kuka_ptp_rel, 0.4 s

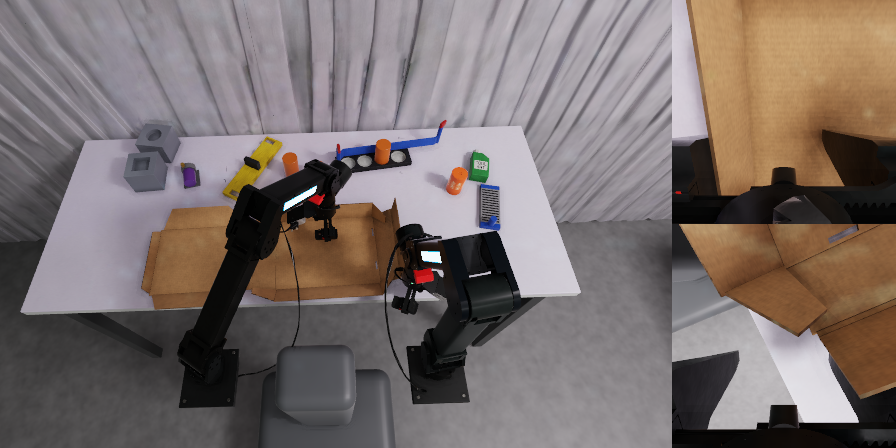R joints 9 93 29 -24 1 121, 205 -219 31, 5 -1 -100, 93 -36 5, 82. L joints -33 148 115 -58 -1 -125, 406 -8 15, 0 0 -100, -100 -4 0, 74. Camera -159 -43 1004, 50 1 -87, -1 -100 -2

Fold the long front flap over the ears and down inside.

R: PTP_REL {A1 14.73, A2 -6.28, A3 -4.94, A4 4.79, A5 7.43, A6 14.61}
R: GRIP(81.9)
L: GRIP(70.6)
